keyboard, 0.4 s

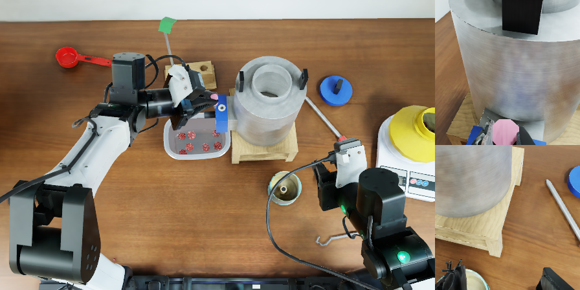R 213 708 217, -22 58 79, 96 0 27, 34. L -21 692 359, 90 34 27, 29 -1 -96, 14. Camera 898, -1 94 35, 100 1 0

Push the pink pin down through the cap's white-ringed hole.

L> d7 f4 w3 x14
